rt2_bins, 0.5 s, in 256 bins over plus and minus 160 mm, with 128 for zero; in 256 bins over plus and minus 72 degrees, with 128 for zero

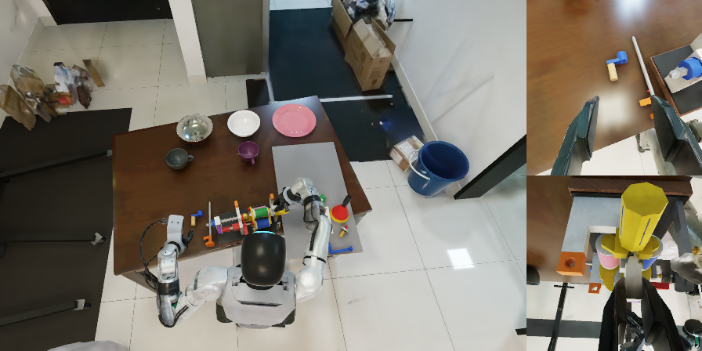R 335 -35 123, -16 55 -82, -95 -30 -1, 14. L 207 297 150, 79 -6 -62, -7 -100 1, 50. Camera -181 -16 1235, 51 3 -86, 7 -100 0

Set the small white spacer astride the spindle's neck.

0 127 127 119 128 128 129 255 128 128 128 128 128 128 96
